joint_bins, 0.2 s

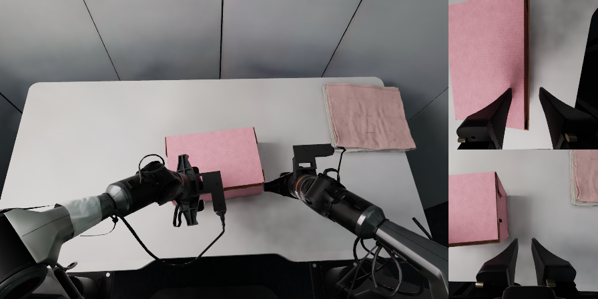R joints 37 76 -35 -25 36 53, 242 -196 133, 43 1 -90, 3 -100 0, 26. L joints -49 95 -52 -3 31 37, 225 36 111, 19 -28 -94, -98 -13 -16, 52. Camera 6 3 859, 41 -5 -91, -4 -100 3

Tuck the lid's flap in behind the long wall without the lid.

128 128 128 128 128 128 66 128 128 127 135 128 124 96
